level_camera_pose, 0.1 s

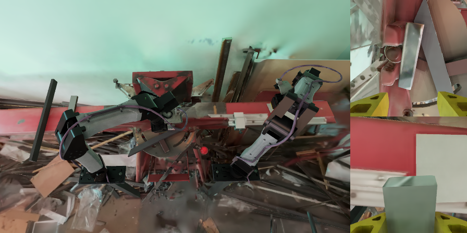R 490 808 485, 1 98 21, 99 -4 14, 33. L -76 783 383, 11 96 24, 16 23 -96, 41. Camera 919, -2 88 47, 100 2 0
R623702371501598521599496514033 L481696346511596524516523404041

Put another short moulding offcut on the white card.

R631706373499598518600500508000 L481703347507596527503527404041
